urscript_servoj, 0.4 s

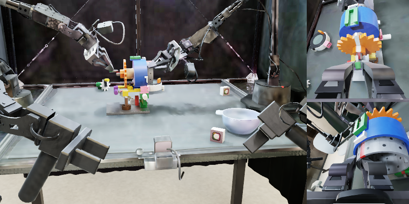R joints -26 6 37 -80 -53 -81, 39 -17 171, -46 83 -32, 68 10 -72, 3. L joints 3 -26 49 24 26 -10, 60 131 165, 22 -68 -70, -96 -3 -27, 7. Camera -1022 106 369, 95 -11 -30, -12 -99 0
servoj([-0.4576, 0.1039, 0.6501, -1.3876, -0.9168, -1.4155]) # right
rq_move(241) # right
servoj([0.0480, -0.4600, 0.8510, 0.4173, 0.4459, -0.1820]) # left
rq_move(226) # left

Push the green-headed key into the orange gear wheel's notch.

rq_move(255) # right
servoj([0.0236, -0.4559, 0.8673, 0.5162, 0.4542, -0.2638]) # left
rq_move(255) # left
